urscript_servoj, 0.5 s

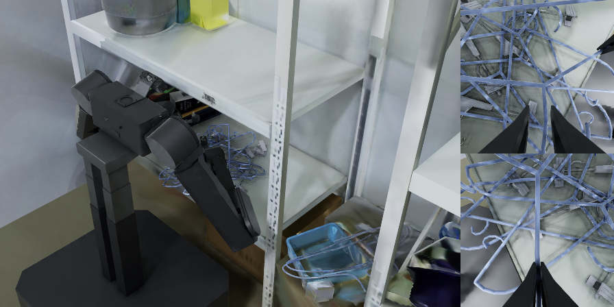R joints -18 29 52 -119 -34 3 70, 290 -19 90, 25 51 -82, 90 -44 1, 4. L joints 17 -38 -35 117 51 -12 -72, 329 117 117, 22 -51 -83, -84 -53 10, 24. Camera -833 -1286 1410, 57 57 -59, 71 -70 0
servoj([-0.3127, 0.5061, 0.9040, -2.0823, -0.5859, 0.0603, 1.2240]) # right
rq_move(244) # right
servoj([0.2932, -0.6690, -0.6091, 2.0388, 0.8965, -0.2013, -1.2587]) # left
rq_move(195) # left

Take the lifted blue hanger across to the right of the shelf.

rq_move(255) # right
servoj([0.2785, -0.6890, -0.6733, 2.0162, 0.8688, -0.1923, -1.1922]) # left
rq_move(196) # left
